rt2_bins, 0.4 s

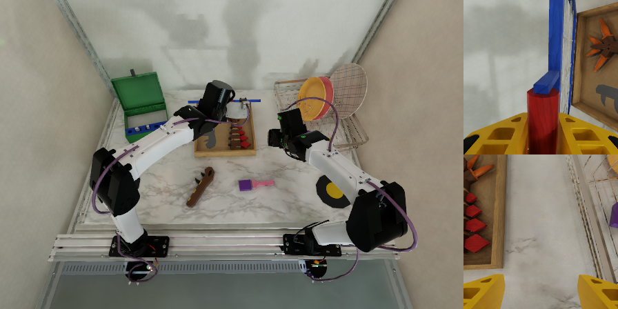R 364 -207 167, 65 0 -76, -1 -100 -1, 53. L 443 6 273, 84 -23 -49, -51 -2 -86, 18. Camera -116 -2 854, 51 -2 -86, -1 -100 2

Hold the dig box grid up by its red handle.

0 143 105 159 129 132 128 110 88 129 60 133 180 132 221
